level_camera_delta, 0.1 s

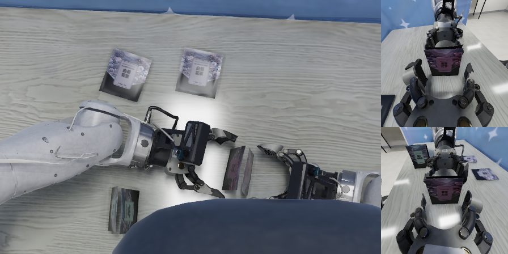R 113 980 83, -95 22 22, 22 0 97, 92. L 68 979 93, 95 22 -21, -22 0 -98, 93. Camera 1030, 0 99 17, 100 0 0

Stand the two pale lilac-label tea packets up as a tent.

R520492496500500500501 L480491505500500500501
